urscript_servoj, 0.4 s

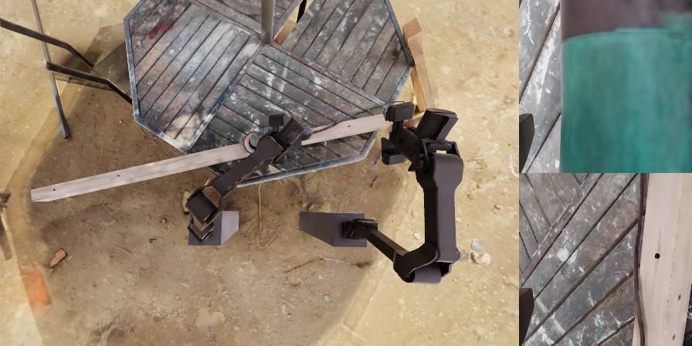R joints -4 73 77 -50 0 73, 350 -332 267, 70 -4 -72, -70 -24 -67, 82. L joints -46 112 89 -36 -19 48, 382 3 115, 58 -12 -81, -82 -7 -57, 86. Camera 81 73 866, 19 1 -98, 1 -100 -1
servoj([-0.0652, 1.2723, 1.3426, -0.8693, -0.0028, 1.2771]) # right
rq_move(12) # right
servoj([-0.7972, 1.9536, 1.5509, -0.6239, -0.3332, 0.8378]) # left
rq_move(0) # left

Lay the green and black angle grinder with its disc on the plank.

rq_move(7) # right
servoj([-0.8174, 1.8941, 1.5824, -0.7222, -0.3431, 0.8183]) # left
rq_move(1) # left
